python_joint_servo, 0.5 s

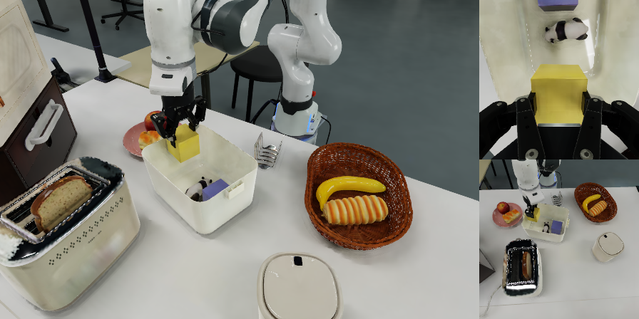R joints 3 4 -6 -114 -2 118 -78, 565 -32 144, -2 -4 -100, 97 -24 -1, 54. Camera 1011 460 626, -62 -44 -65, -58 81 0
arm.servo_j([0.060, 0.069, -0.102, -1.988, -0.028, 2.051, -1.357])
arm.gripper.move(0.054)

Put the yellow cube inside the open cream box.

arm.servo_j([0.057, 0.136, -0.093, -2.068, 0.018, 2.210, -1.422])
arm.gripper.move(0.013)
